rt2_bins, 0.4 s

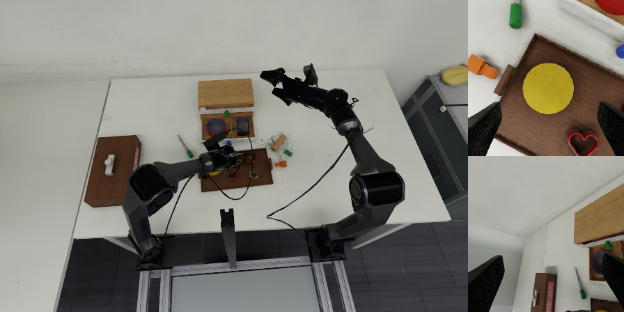R 429 -119 345, 66 70 -28, 14 -48 -87, 96. L 289 79 73, 35 22 -91, 51 -86 -1, 97. Camera -171 18 954, 49 -1 -87, -5 -100 -1

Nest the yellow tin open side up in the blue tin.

0 125 109 155 157 128 132 8 128 128 128 129 128 128 7
